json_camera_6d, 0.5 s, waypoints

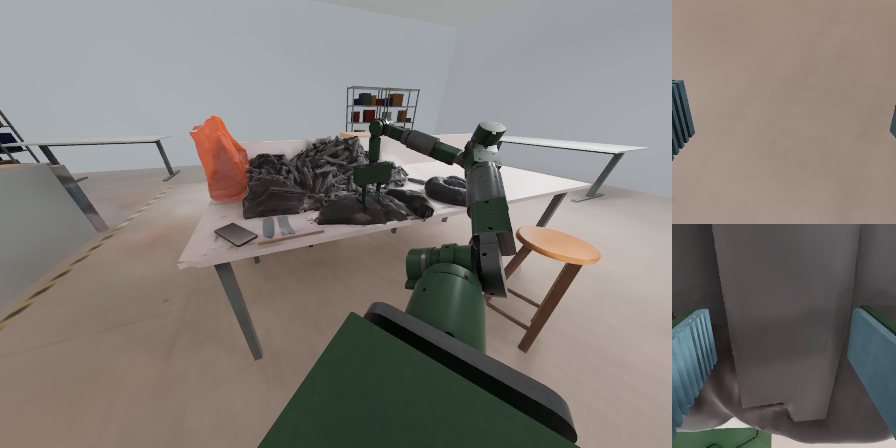R 153 -110 835, 3 85 52, 93 -21 30, 59. L -691 730 350, -63 37 69, 56 -40 73, 86. Base. Head -55 30. Camera 391, 0 -86 -50
{"right": {"position": [0.153, -0.110, 0.835], "rotation": [-0.361, -0.476, 0.802, 0.932, -0.207, 0.297], "gripper": 0.059}, "left": {"position": [-0.691, 0.730, 0.350], "rotation": [-0.545, -0.837, -0.046, 0.557, -0.403, 0.727], "gripper": 0.086}, "base": [0.000, 0.000, 0.000], "head": [-0.957, 0.524]}

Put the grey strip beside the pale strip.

{"right": {"position": [0.153, -0.103, 0.840], "rotation": [-0.357, -0.467, 0.809, 0.934, -0.211, 0.290], "gripper": 0.059}, "left": {"position": [-0.691, 0.730, 0.350], "rotation": [-0.544, -0.838, -0.045, 0.557, -0.402, 0.727], "gripper": 0.086}, "base": [0.000, 0.000, 0.000], "head": [-0.956, 0.523]}
